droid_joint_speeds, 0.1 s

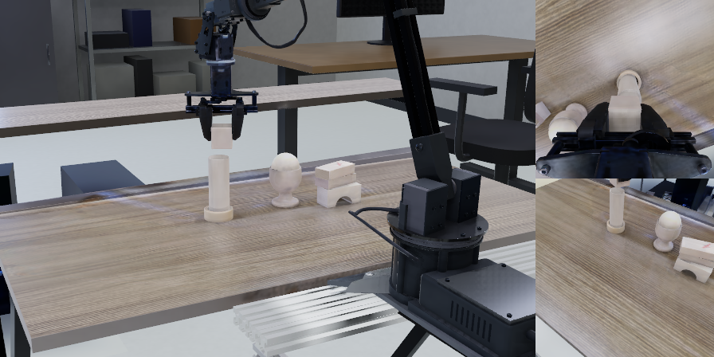R joints 12 20 -5 0 76 37, 361 80 128, 0 0 -100, 45 90 0, 28. Camera -542 491 345, 85 -45 -28, -47 -88 0

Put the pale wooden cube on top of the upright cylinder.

[0.02, 0.03, 0.03, 0.01, -0.04, 0.02, 0.66]
